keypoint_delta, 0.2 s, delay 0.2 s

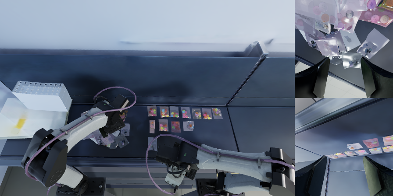R 190 790 213, 17 96 23, -87 4 49, 68. L -154 827 328, -22 94 27, 84 4 55, 59. Camera 898, 2 85 53, 100 -2 0

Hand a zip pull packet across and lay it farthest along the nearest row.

R482497496500498523483494510 L476501493477501495494496487
